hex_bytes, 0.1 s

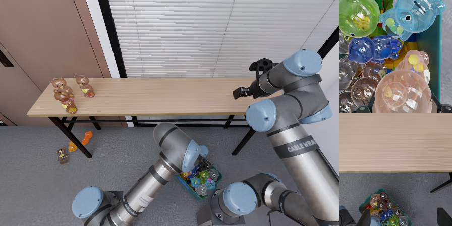R 355 487 507, -2 88 48, 100 0 4, 88. L 190 1210 469, -13 99 8, -79 -5 -61, 68. Camera 1559, 1 77 64, 100 -2 0

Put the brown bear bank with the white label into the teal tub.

80080080080080080000081F7FF894800800800AE6
